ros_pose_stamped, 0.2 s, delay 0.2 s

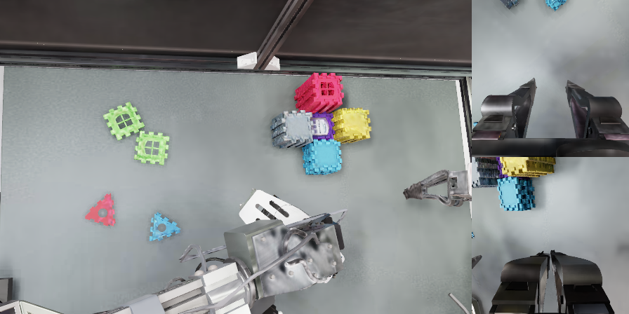R 189 -224 88, 8 58 -81, -5 -81 -58, 0. L 147 -2 83, 14 -11 -98, -64 -77 0, 35. Camera 144 192 713, 16 -20 -96, -5 -98 20
right_pose: {position: {x: 0.1891, y: -0.2239, z: 0.0882}, orientation: {x: -0.952, y: 0.038, z: -0.031, w: 0.303}}
right_gripper: {position: 0.0000}
left_pose: {position: {x: 0.1470, y: -0.0017, z: 0.0827}, orientation: {x: 0.937, y: -0.337, z: 0.085, w: 0.028}}
left_gripper: {position: 0.0345}

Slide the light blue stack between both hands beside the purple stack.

right_pose: {position: {x: 0.1883, y: -0.2237, z: 0.0864}, orientation: {x: -0.953, y: 0.039, z: -0.029, w: 0.300}}
left_pose: {position: {x: 0.1468, y: -0.0012, z: 0.0829}, orientation: {x: 0.937, y: -0.337, z: 0.084, w: 0.028}}
left_gripper: {position: 0.0338}
